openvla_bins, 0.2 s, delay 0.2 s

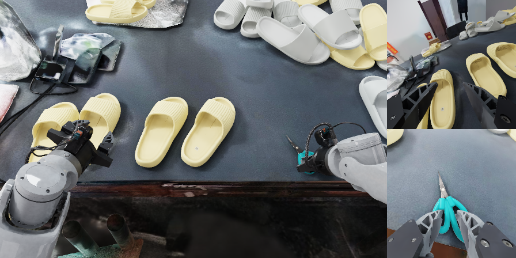R 327 91 854, -3 9 100, 96 -27 5, 30. L -236 1 762, 15 -45 88, 88 47 10, 52. Camera 756, 0 -60 -80

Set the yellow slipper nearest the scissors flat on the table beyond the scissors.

128 128 128 128 128 128 95 109 133 116 127 129 120 210
